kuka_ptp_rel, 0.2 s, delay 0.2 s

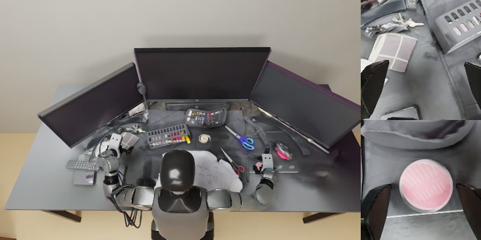R joints -19 -62 4 42 41 29 37, 254 -423 18, 57 -2 -82, -4 -100 0, 65. L joints -21 55 37 -23 -5 83 -67, 282 298 172, 73 -25 -63, -30 -95 4, 82. Camera -188 -16 1130, 55 4 -83, 5 -100 -1

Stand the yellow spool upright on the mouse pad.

R: PTP_REL {A1 3.55, A2 -1.92, A3 -3.38, A4 -9.53, A5 4.35, A6 5.02, A7 -4.53}
R: GRIP(66.0)
